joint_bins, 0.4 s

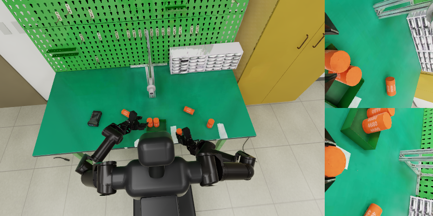R joints -5 -62 56 -119 -54 4 -33, 395 -174 76, 80 30 -51, 35 -94 0, 46. L joints -16 40 -34 -105 37 35 -13, 504 93 107, 56 -65 -52, -73 -68 6, 66. Camera -185 -33 1394, 53 -2 -85, -7 -100 -3

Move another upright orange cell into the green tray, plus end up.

114 120 119 103 112 153 127 71 134 91 189 140 196 189 216 157
